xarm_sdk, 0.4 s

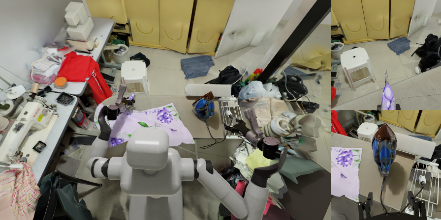R 257 -432 440, 73 32 -60, 39 -92 0, 71. L 537 196 223, 77 -25 -59, -32 -95 0, 31. Camera -147 -47 1327, 48 -1 -88, 1 -100 2
right.set_servo_cartesian([257.3, -431.5, 439.9, -179.6, -53.0, 22.8])
right.set_gripper_position(850)
left.set_servo_cartesian([536.9, 196.3, 223.2, -179.6, -53.9, -18.9])
left.set_gripper_position(368)

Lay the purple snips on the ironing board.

left.set_servo_cartesian([542.0, 128.4, 190.6, -180.3, -53.9, -26.0])
left.set_gripper_position(162)
